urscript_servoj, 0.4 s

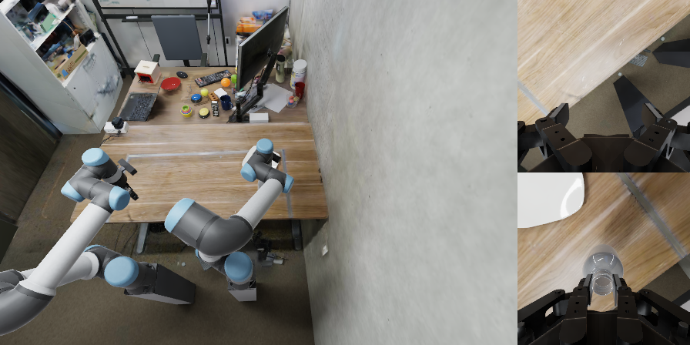R joints -213 -91 116 -114 -90 8, 445 -380 194, -1 1 -100, -66 -75 0, 23. L joints -203 -116 117 -90 -91 17, 328 252 308, -2 -1 -100, -64 -77 2, 85. Camera -199 -323 1322, 52 -3 -85, -4 -100 0
servoj([-3.7213, -1.5946, 2.0207, -1.9846, -1.5719, 0.1435]) # right
rq_move(185) # right
servoj([-3.5464, -2.0262, 2.0355, -1.5646, -1.5840, 0.2925]) # left
rq_move(0) # left

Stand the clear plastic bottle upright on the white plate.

servoj([-3.6782, -1.4832, 1.8800, -1.9600, -1.5717, 0.1862]) # right
rq_move(255) # right
